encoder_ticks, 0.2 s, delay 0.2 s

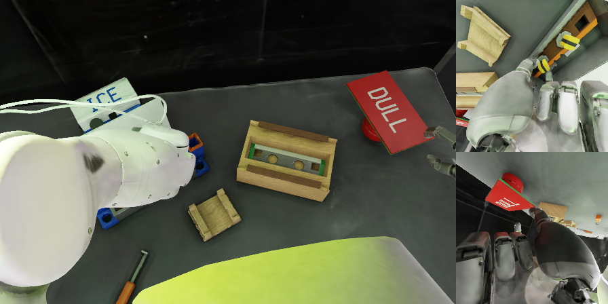R joints -23 -73 90 89 -123 -41 17, 428 -414 137, 64 22 -74, -73 -14 -67, 36, tips -49 -71 200, -47 -117 199, -25 -78 96, -5 -80 91, 14 -87 81. L joints 117 1 -74 84 -24 -7 -30, 498 137 60, -15 22 -96, 95 29 -9, 30, tips -47 75 196, -46 113 196, -26 76 99, -5 79 94, 13 84 83. Camera 167 43 784, 44 -7 -90, -16 -99 0
1786,1220,3074,3065,645,1580,2238,36,-49,-71,200,-47,-117,199,-25,-78,96,-5,-80,91,14,-87,81,3380,2063,1204,3005,1780,1968,1705,30,-47,75,196,-46,113,196,-26,76,99,-5,79,94,13,84,83

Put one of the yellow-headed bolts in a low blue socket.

1786,1220,3074,3065,645,1580,2238,38,-49,-72,200,-46,-116,199,-25,-78,96,-5,-80,91,14,-87,81,3375,2064,1203,3001,1780,1967,1705,0,-44,82,193,-43,107,194,-26,76,99,-5,79,94,13,84,83
